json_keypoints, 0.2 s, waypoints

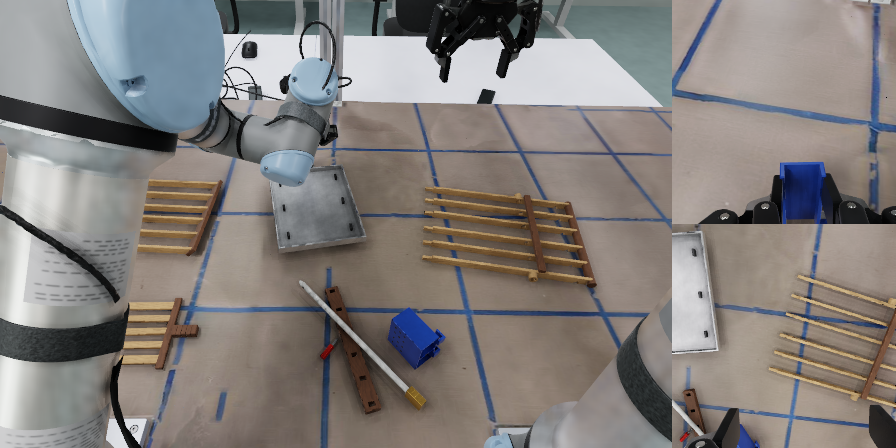R 513 -219 332, -5 -2 -100, 15 -99 1, 88. L 694 58 73, 58 12 -81, 20 -98 0, 29. Camera -88 -10 630, 70 -1 -72, 0 -100 1
{"right": {"points": [518.8, -216.2, 451.5, 505.0, -165.2, 331.0, 520.8, -272.1, 332.4]}, "left": {"points": [624.8, 44.0, 169.9, 699.1, 34.2, 72.9, 689.2, 82.5, 73.1]}}

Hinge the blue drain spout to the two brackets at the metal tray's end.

{"left": {"points": [676.5, 55.8, 182.8, 709.0, 52.0, 66.9, 705.0, 71.6, 66.9]}}
